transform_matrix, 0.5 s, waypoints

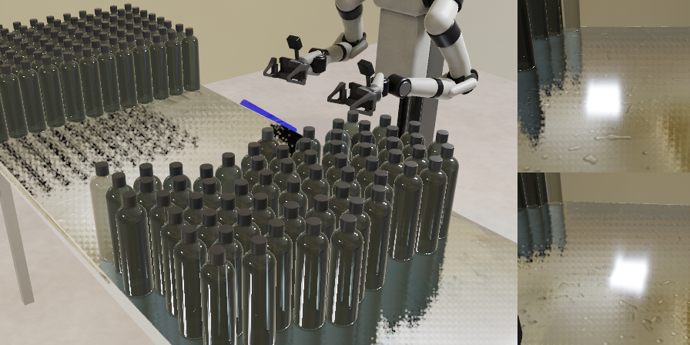R 471 -141 123, 98 20 1, 20 -98 -1, 89. L 479 146 119, 100 -4 0, -4 -100 0, 89. Base. Camera 1774 1317 810, -57 -68 -47, -77 64 0
right matrix: -0.007 0.202 0.979 0.471 -0.008 -0.979 0.202 -0.141 1.000 -0.006 0.009 0.123; gripper: 0.089
left matrix: -0.004 -0.041 0.999 0.479 0.001 -0.999 -0.041 0.146 1.000 0.001 0.004 0.119; gripper: 0.089
base: 0.000 0.000 0.000

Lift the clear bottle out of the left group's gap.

right matrix: -0.006 0.203 0.979 0.471 -0.007 -0.979 0.203 -0.141 1.000 -0.006 0.007 0.122; gripper: 0.090
left matrix: -0.004 -0.041 0.999 0.479 0.001 -0.999 -0.041 0.146 1.000 0.001 0.004 0.118
base: 0.015 0.000 0.002
